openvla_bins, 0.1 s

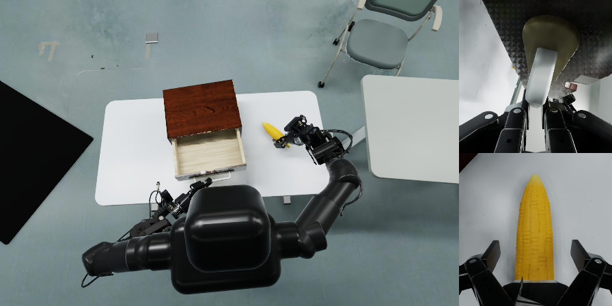R 252 -91 1233, -39 -14 91, 72 -66 21, 87. L -89 125 1064, 72 -61 34, -6 -54 -84, 14. Camera 1193, -1 -31 -95

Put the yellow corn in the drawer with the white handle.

127 128 132 128 128 128 255 128 128 128 128 128 128 0
